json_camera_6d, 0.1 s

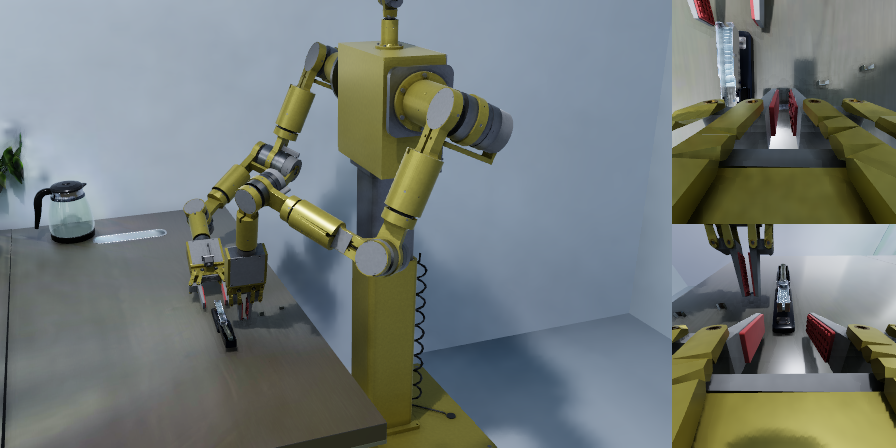R -304 193 1945, 27 68 -68, -96 10 -28, 48. L -223 214 1873, -10 77 63, 95 -11 29, 11. Base. Camera 872, 0 -94 -34
{"right": {"position": [-0.304, 0.193, 1.945], "rotation": [0.120, -0.724, -0.679, -0.956, 0.101, -0.276], "gripper": 0.048}, "left": {"position": [-0.223, 0.214, 1.873], "rotation": [-0.295, -0.630, 0.718, 0.950, -0.114, 0.290], "gripper": 0.011}, "base": [0.000, 0.000, 0.000]}

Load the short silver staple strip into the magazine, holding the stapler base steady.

{"right": {"position": [-0.303, 0.193, 1.942], "rotation": [0.118, -0.726, -0.678, -0.956, 0.103, -0.276], "gripper": 0.050}, "left": {"position": [-0.223, 0.214, 1.873], "rotation": [-0.295, -0.630, 0.719, 0.950, -0.114, 0.290], "gripper": 0.005}, "base": [0.000, 0.000, 0.000]}
